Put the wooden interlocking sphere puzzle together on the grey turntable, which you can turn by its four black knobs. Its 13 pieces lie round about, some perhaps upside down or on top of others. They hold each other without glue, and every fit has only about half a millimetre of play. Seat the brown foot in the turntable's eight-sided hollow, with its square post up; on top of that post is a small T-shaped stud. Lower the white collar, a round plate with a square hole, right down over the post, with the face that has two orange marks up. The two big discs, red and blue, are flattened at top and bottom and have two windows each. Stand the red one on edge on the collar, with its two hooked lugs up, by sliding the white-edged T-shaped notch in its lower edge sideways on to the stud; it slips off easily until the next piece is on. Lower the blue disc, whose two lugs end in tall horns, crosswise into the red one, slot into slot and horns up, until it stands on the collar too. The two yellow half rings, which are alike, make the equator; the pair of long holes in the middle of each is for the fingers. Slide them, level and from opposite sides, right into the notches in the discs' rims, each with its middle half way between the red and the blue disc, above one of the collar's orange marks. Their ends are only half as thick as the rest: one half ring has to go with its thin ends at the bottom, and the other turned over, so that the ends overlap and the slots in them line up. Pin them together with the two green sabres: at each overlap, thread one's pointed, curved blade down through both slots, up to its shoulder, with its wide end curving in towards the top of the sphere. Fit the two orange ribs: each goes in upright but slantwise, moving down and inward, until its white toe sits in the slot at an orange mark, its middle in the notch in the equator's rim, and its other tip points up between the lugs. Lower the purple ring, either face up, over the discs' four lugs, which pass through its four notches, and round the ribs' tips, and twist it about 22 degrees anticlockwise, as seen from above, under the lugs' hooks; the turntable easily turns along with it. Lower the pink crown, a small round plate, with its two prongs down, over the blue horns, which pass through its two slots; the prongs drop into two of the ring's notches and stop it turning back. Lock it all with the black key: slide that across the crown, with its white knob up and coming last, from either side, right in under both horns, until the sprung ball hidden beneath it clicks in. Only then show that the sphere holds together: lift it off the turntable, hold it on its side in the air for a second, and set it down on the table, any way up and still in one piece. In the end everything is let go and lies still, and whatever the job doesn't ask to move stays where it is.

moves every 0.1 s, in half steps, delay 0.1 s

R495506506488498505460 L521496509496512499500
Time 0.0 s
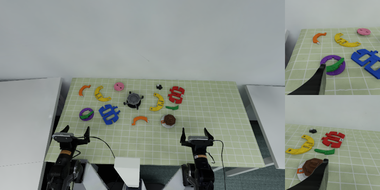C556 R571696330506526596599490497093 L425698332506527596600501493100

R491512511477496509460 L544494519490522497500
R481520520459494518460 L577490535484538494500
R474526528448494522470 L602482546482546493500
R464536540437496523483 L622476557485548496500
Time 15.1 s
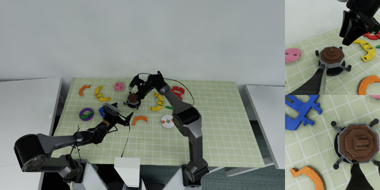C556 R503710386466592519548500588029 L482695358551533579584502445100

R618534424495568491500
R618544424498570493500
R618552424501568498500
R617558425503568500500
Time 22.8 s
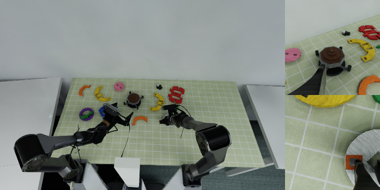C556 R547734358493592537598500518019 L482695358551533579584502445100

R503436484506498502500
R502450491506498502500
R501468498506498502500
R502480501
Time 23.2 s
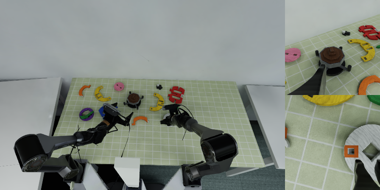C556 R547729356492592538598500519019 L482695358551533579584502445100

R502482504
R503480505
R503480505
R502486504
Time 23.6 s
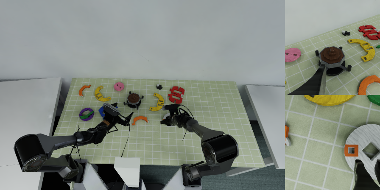C556 R547728356492592539598500520019 L482695358551533579584502445100

R500492503
R500496503
R502496501
R502498501
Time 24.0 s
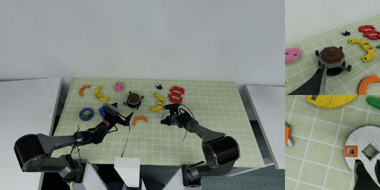C556 R547727356492592539598500520019 L482695358551533579584502445100

hold
hold
hold
R509486495500496497540 L490496500495502509460
R519472487498490496540 L480490499490504518460
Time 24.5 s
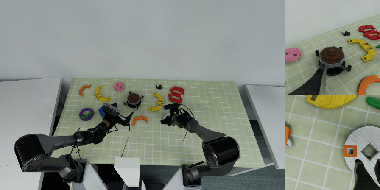C556 R548726356492591540598500520034 L483695358551534579583503445085

R533448476498484496526 L464480496482510524475
R544432466497478497506 L453474494477514528495
R553412458503476503500 L441470490476524522500
R559402450508474506500 L439468486477532515500
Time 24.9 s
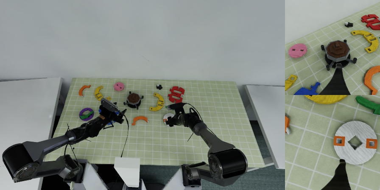C556 R555716351490592538596499529059 L475690359549549573580508441061

R537432465508480506500 L462474484485528506500
R530438467513482506500 L471470481497532495500
R535432467518486507500 L466466485500532487500
R538430469521486507500 L466462488508532481500
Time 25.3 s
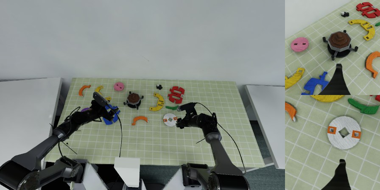C556 R564703345483588544593501536059 L465687359556554562571506430061

R530438473522486505500 L476460485514532477500
R518454481517488504500 L487468487514524477500
R510466488513490503500 L493480486511520481500
R503480497509494502500 L500494487504512485500
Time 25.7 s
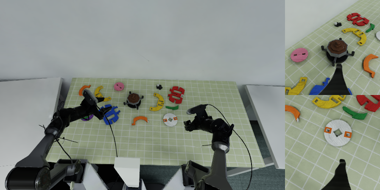C556 R569695341478583551591499541059 L461681358569543558563505422061

R499488502504496501500 L505500488500508490500
R497494503 L506504489498506493500
R497494503 L506504489497504495500
R497496503 L505504488497504495500
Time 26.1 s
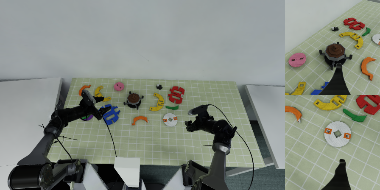C556 R569694340477582552591499542059 L460681358571541557561505421061

R499496502 L506504489497504495500
R499496502 L505502491
L502502494
L501502498
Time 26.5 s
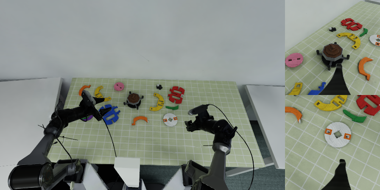C556 R569694341477582552590499543059 L461681357573540555560502420061

hold
hold
hold
hold
R492516506494502501540 L508506499495494509500
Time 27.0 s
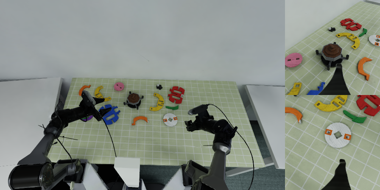C556 R568694341477582552590499543059 L461682357573540555560502420061

R484530516487504500540 L516512500490488515500
R474556528480510496525 L529520503488478521500
R469578537474514494506 L535520508492470525500
R463598547474520491500 L544520513502462517500
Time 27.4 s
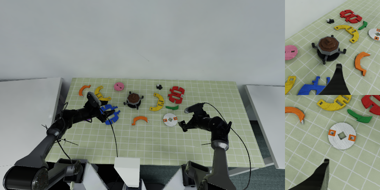C556 R563699344478586546591501542099 L467687355565552555564501423061

R458610554476522488500 L549518520511456509500
R458608554483524489500 L549516520519460495500
R459602552490524490500 L546520517523464485500
R466580544498522493500 L538512516526474478500
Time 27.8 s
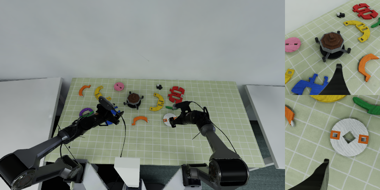C556 R556717353487593536595502530099 L476693356551552569578506438061

R472566537501520496500 L538498513529482472500
R480548525504516498500 L531488510525490474500
R486536517506512499500 L524484509519494477500
R494522508504506498500 L515480507516498484500
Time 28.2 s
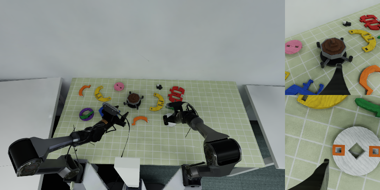C556 R552725358492592537598501519099 L481696357550540577584503445061

R497512503 L512480505512500489500
R498508499 L507480504511500493500
R498508499 L506480502509500495500
R498508499 L506482502508502496500
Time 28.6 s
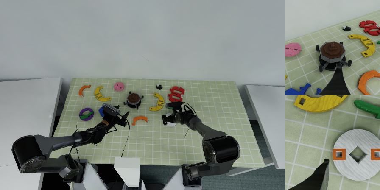C556 R552726358493592538598500517099 L481696357550537578584502446061

R498508499 L506482502508500496500
R500506497 L504484501505500497500
R500504497 L502488501
L502494501
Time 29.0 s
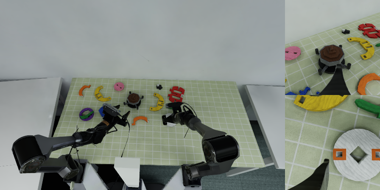C556 R551727358493592538598500518099 L482695357551534579584502445061

L500494503
L499494502
L500496500
L500496500
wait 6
R498518509
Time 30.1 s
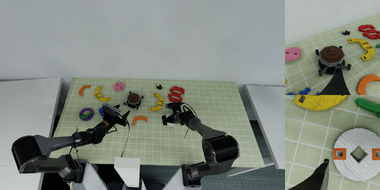C556 R551727358493592538598499519099 L482694357551534579584502445061

R494536516
R495542519
R496536517
R497530516
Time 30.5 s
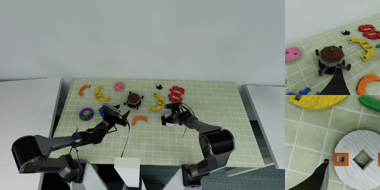C556 R551733360493592538598499519099 L482694357551534579584502445061

R497528516
R500516510
R501506508
R501500506
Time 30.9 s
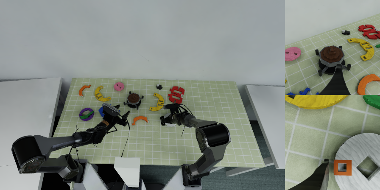C556 R550737362493592538598499519099 L482694357551534579584502445061

R502498504
R502498504
R502498504
R500498503
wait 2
R500498503500500500460
R500498503500500500460
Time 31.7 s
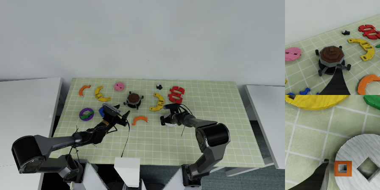C556 R550737362493592538598500519089 L482694357551534579584502445061

R499498502500500500460
R499498502500500500460
R500498500500500500460
hold
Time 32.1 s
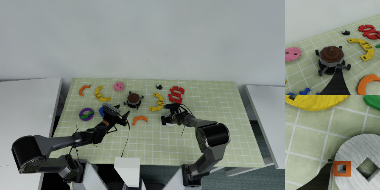C556 R550737362493592538598500519089 L482694357551534579584502445061

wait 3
R500486500
R500474500
R483448512502496501490
R462428523506492502490
R429416542507488504490
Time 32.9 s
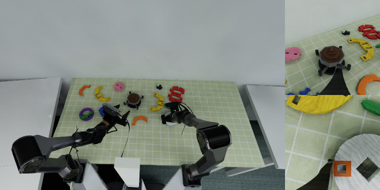C556 R549731364493592538598499521089 L482694357551534579584502445061

R404412556507484504490
R390418564505484504490
R385432566502484501490
R381452565497486500490
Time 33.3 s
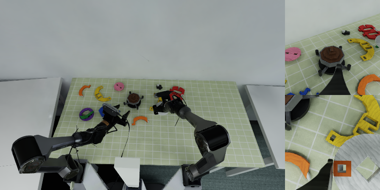C556 R531716376487590542595500531089 L482694357551534579584502445061

R377462567496486499490
R374474567494488498490
R373482566494490498490
R376498558493492496490
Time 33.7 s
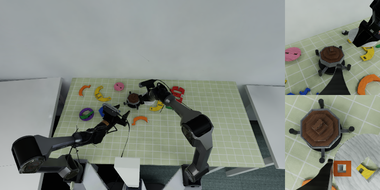C556 R509710388483591539592501538089 L482694357551534579584502445061

R383512551494494495490
R419526529495498496490
R454532511
R483526502
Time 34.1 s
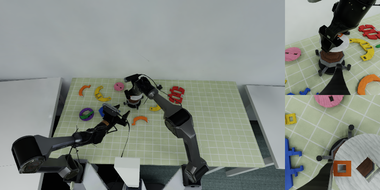C556 R492715394483592535591501542089 L482694357551534579584502445061

R494518501
R497508503
R499504504
R500504503
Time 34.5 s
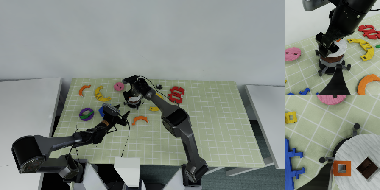C556 R492716394484592535591501541089 L482694357551534579584502445061

R500504503
hold
hold
hold
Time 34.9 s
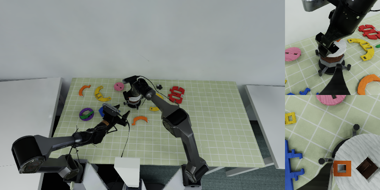C556 R492716395484592535592500540089 L482694357551534579584502445061

hold
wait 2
R500504500498498499490
R500508497
R500510497
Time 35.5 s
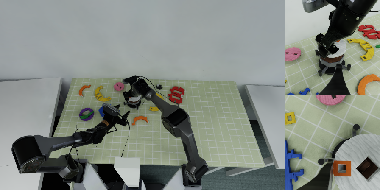C556 R492717394484592535592500540089 L482694357551534579584502445061

R500510497
R498512499498500499490
R498514499
R498510499
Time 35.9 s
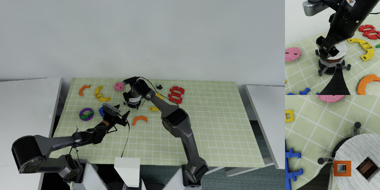C556 R492719394485593534591500541089 L482694357551534579584502445061

hold
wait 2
R500504500
R500506500
R500510500
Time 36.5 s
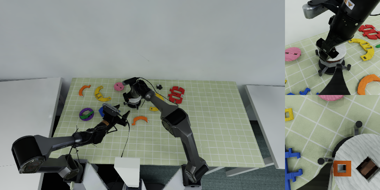C556 R491720394485593535591500541089 L482694357551534579584502445061

R500510500
R500512500
R501516498
R501512498
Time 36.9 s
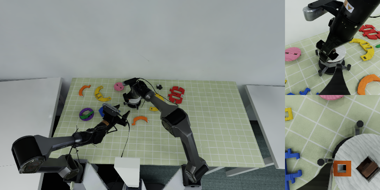C556 R491721394485592535591500541089 L482694357551534579584502445061

R503508500
R501506498
R503504497
R503502500
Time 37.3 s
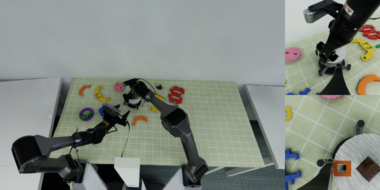C556 R491722394485592535591500541089 L482694357551534579584502445061

R503502500
R501502498
R501502498
R501502498
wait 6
R501502498498500499514
R501502498498500499511
R501500498498500499509
R499494502
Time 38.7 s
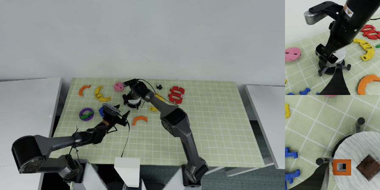C556 R492724393486593533591499541099 L482694357551534579584502445061

R497490503
R497490503
R497492503
R497492503
R497492503
R497494503
R499494502
hold
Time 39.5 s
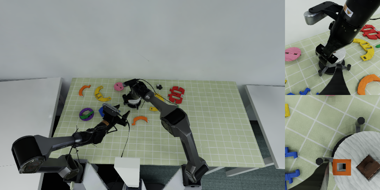C556 R492723394486593534591499541099 L482694357551534579584502445061

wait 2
R501488498
R504482495
R507466488
R511458481
R520458475497502497500
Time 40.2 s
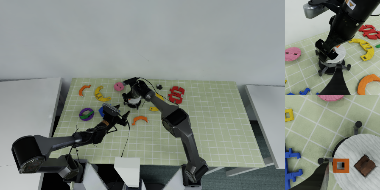C556 R492717394484592536592500540099 L482694357551534579584502445061

R526462475495504496500
R554478488495512496500
R582490501498520496500
R620506519498530496500
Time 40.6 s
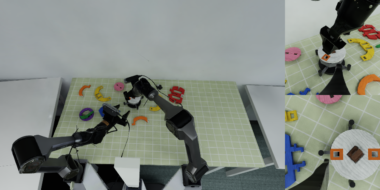C556 R497710391486592536593500537099 L482694357551534579584502445061

R644514536501540496500
R651524547504544498500
R648532550504544498500
R645538550506544499500
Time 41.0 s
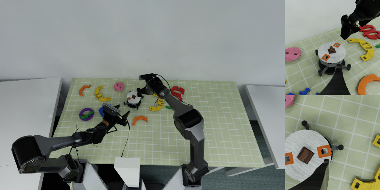C556 R524713399497591540599498511099 L482694357551534579584502445061

R644542552506542499500
R643546553506542499500
R643552553506542499500
R635560547504538498500
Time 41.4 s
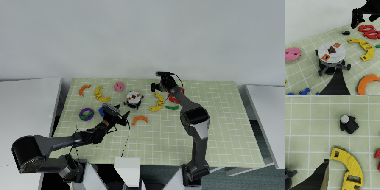C556 R544717408505589545599499490099 L482694357551534579584502445061

R628562543503536500500
R608554535503528500500
R593544533503524500500
R568532525503518500500
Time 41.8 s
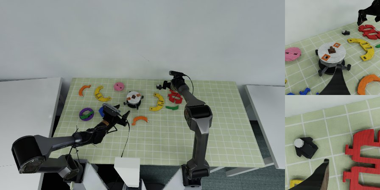C556 R563724415514588545596500472099 L482694357551534579584502445061

R552524519503514500500
R531520510500508500500
R516516506
R509516502
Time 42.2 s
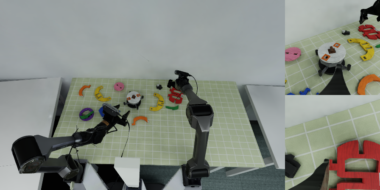C556 R569725417516587547594500467099 L482694357551534579584502445061

R506516499
R506516499
R504516498
R504514498
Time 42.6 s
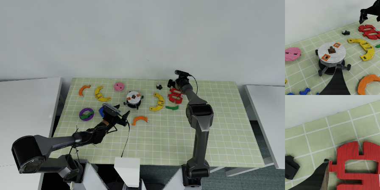C556 R569726418516587546594500467099 L482694357551534579584502445061

R504508498
R504504498
hold
hold
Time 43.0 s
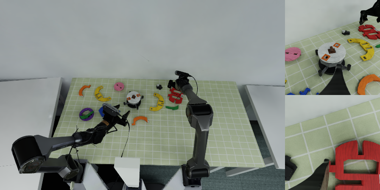C556 R570727417516588545594500466099 L482694357551534579584502445061

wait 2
R504518508
R509534518
R511540522
R511536522
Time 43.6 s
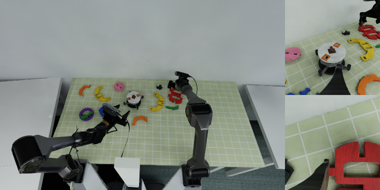C556 R571732419516588545594500466099 L482694357551534579584502445061

R509526520
R506522521
R504512514
R501504508
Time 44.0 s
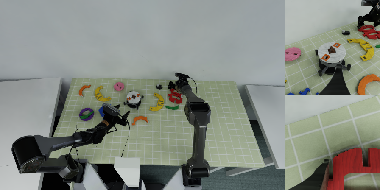C556 R572737421516588544594500466099 L482694357551534579584502445061

R501496506
R501494506
R501494506
R499496504
